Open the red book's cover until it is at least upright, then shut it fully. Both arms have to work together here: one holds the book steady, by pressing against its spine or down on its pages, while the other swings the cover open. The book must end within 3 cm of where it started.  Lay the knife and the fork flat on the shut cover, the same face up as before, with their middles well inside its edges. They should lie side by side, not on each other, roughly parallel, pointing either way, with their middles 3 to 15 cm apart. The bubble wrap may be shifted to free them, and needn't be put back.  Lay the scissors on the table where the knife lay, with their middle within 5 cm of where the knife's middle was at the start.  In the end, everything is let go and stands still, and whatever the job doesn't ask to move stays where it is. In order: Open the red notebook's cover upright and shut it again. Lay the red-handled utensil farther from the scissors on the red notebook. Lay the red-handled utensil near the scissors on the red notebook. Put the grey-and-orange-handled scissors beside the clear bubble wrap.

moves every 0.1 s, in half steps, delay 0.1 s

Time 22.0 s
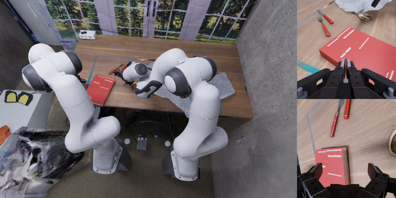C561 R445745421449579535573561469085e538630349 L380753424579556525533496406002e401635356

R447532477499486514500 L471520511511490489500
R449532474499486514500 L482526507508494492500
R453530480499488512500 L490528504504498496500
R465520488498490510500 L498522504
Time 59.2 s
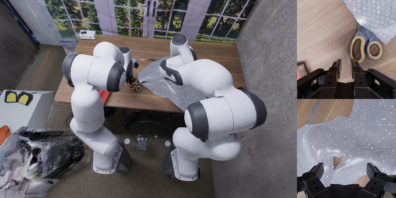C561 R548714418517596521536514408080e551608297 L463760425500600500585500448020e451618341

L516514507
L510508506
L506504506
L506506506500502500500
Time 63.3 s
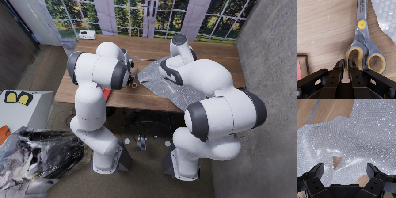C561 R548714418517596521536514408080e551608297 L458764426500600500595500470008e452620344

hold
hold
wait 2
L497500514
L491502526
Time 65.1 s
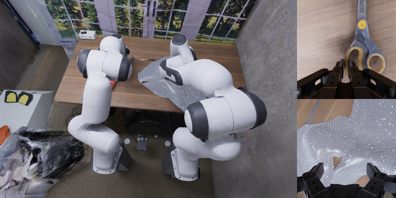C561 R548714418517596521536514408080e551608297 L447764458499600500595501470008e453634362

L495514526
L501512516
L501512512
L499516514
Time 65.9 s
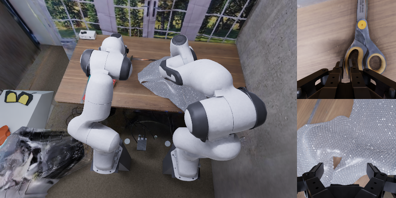C561 R548714418517596521536514408080e551608297 L445769465499600500595501470008e453640368

L502514502
L502512504
L504504504502500498514
L502502502500500498508
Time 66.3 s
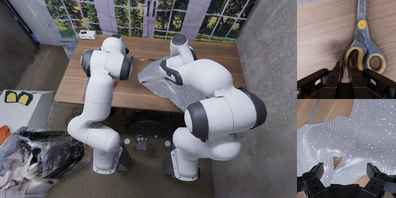C561 R548714418517596521536514408080e551608297 L445770465499600500596501470009e453640368

L502502502500500498508
hold
hold
hold
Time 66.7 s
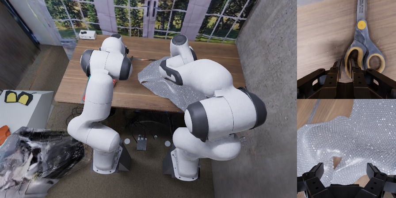C561 R548714418517596521536514408080e551608297 L445770465500600499596500470017e453640368

L500478500500500500510
L500454500500500500510
L500416492500500500540
L497398484500500502540
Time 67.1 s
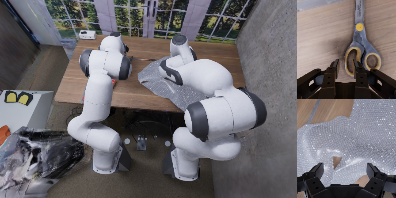C561 R548714418517596521536514408080e551608297 L446762465501600500595499470029e452636365

L497408480498500502540
L497428482498500502540
L498470490498498502539
L498494494500498502530
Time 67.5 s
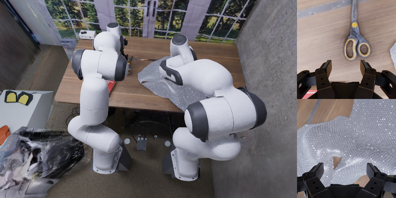C561 R548714418517596521536514408080e551608297 L446746463501600500595499470064e450629358

L498506496500500502521
L498502498500500502512
hold
hold
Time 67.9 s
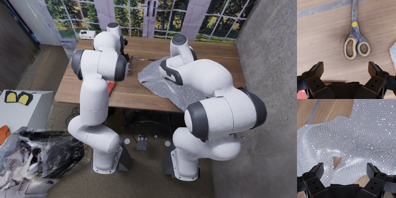C561 R548714418517596521536514408080e551608297 L445747463500600500596500470085e450628358

hold
hold
hold
hold
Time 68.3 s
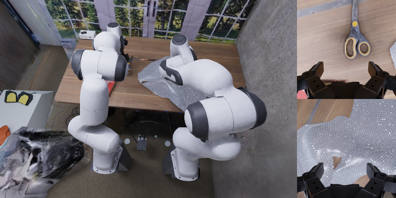C561 R548714418517596521536514408080e551608297 L445747463500600500596500470085e450628358

hold
hold
hold
hold
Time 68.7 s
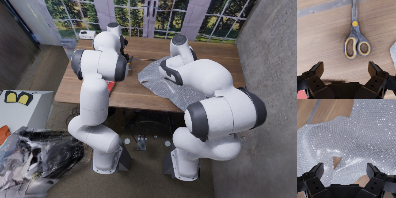C561 R548714418517596521536514408080e551608297 L445747462500600500596500471085e450628358

hold
hold
hold
hold
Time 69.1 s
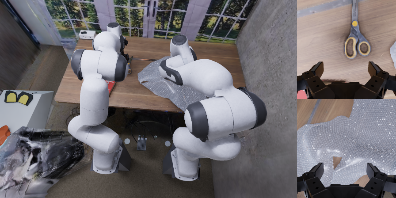C561 R548714418517596521536514408080e551608297 L445747462500600500596500471085e450628358

done
